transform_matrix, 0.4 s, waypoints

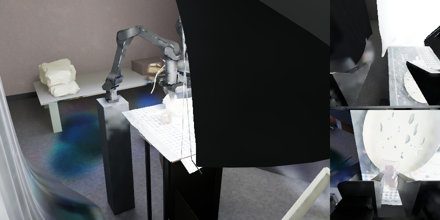R 289 -45 75, -3 -1 -100, 100 5 -3, 16. L 355 250 295, 79 -1 -61, -1 -100 2, 86. Camera 1393 -681 570, -80 44 -40, 48 88 0
right matrix: -0.047 0.999 -0.026 0.289 0.999 0.047 -0.014 -0.045 -0.012 -0.027 -1.000 0.075; gripper: 0.016
left matrix: 0.612 -0.006 0.790 0.355 0.009 -1.000 -0.015 0.250 0.790 0.016 -0.612 0.295; gripper: 0.086

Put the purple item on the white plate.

right matrix: -0.439 0.898 -0.022 0.299 0.898 0.439 -0.017 0.045 -0.006 -0.027 -1.000 0.065; gripper: 0.001
left matrix: 0.612 -0.005 0.791 0.355 0.010 -1.000 -0.014 0.250 0.791 0.017 -0.612 0.295
